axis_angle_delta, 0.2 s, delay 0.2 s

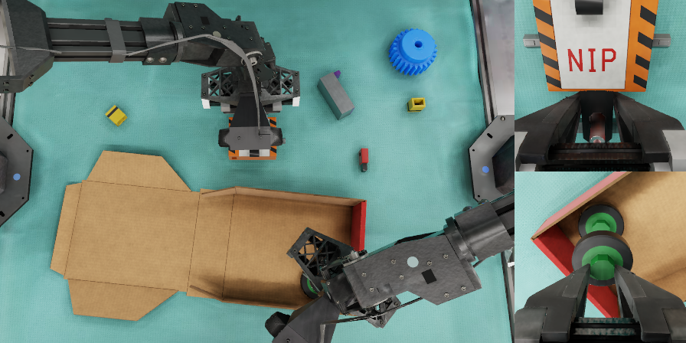R -165 -114 96, 1 -1 -100, 64 77 0, 21. L 114 2 41, -7 -4 -100, -1 100 -4, 28. Camera -160 13 786, 22 -2 -98, -1 -100 2

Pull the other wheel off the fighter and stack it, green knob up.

right position: -0.6 0.5 -1.3; rotation: -0.94 -0.31 -0.14 0.2; gripper: 0.0
left position: 0.0 0.0 -1.2; rotation: 0.95 0.28 0.15 1.1; gripper: 0.0
